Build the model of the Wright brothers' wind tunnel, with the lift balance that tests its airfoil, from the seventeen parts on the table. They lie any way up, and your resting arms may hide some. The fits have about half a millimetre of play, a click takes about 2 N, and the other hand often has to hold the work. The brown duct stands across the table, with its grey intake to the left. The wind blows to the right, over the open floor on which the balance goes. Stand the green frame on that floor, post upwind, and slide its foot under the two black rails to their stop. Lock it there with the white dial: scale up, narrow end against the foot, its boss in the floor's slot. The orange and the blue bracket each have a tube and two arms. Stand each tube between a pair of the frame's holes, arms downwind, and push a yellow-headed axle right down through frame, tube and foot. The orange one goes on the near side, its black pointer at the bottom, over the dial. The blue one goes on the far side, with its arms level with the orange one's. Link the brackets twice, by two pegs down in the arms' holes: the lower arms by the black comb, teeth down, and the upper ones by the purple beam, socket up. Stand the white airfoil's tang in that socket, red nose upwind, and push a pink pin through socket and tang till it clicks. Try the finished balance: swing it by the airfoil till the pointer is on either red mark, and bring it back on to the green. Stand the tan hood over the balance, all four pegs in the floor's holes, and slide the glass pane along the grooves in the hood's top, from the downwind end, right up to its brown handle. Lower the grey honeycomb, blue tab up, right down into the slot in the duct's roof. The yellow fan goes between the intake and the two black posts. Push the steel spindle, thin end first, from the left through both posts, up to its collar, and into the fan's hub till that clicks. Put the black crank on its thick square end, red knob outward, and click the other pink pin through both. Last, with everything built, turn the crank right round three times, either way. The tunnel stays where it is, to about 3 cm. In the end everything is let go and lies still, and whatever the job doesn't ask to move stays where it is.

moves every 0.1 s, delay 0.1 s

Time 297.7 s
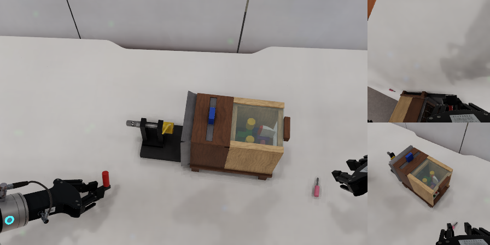C563 R567652308473588538582500558028e627547254 L461680309571555544432538563020e403589245

L501495515493485491490
L500496515493485490490
L501496516492485490490
L500497516492485490490
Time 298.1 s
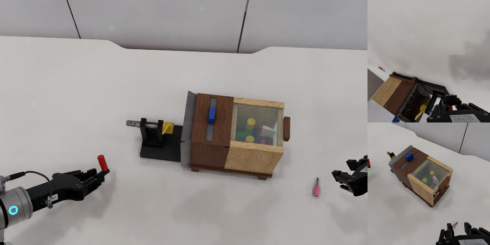C563 R567652308473588538582500558028e627547254 L460679316567551554427554541020e404591243

L501496517494485489490
L501497515494485489490
L500498515493485489490
L502497516494486488490
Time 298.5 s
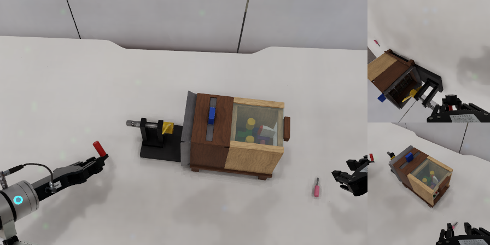C563 R567652308473588538582500558028e627547254 L459678323562546563429568519020e406594242

L503496516495486487490
L502497516494486487490
L502498515494487487490
L502498516495487486490
